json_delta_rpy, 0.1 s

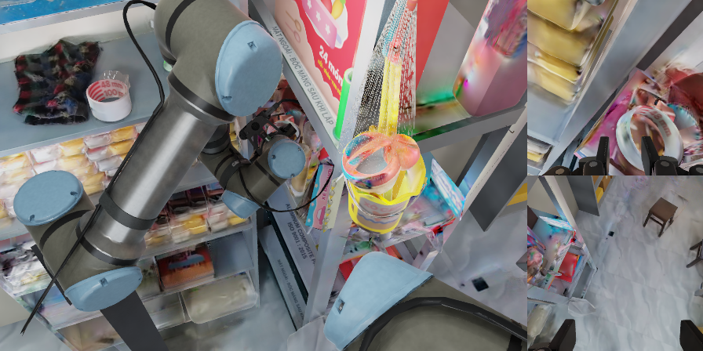R 371 -370 657, 46 0 -89, -1 -100 0, 88. L 522 317 178, 39 62 -68, 90 -9 43, 30. Camera -20 -288 1197, 37 43 -82, 75 -66 0

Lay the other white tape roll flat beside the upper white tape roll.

{"left": {"position": {"x": 5.7, "y": 5.2, "z": -6.2}, "rotation": {"roll": 0.1, "pitch": -0.4, "yaw": 0.9}}}
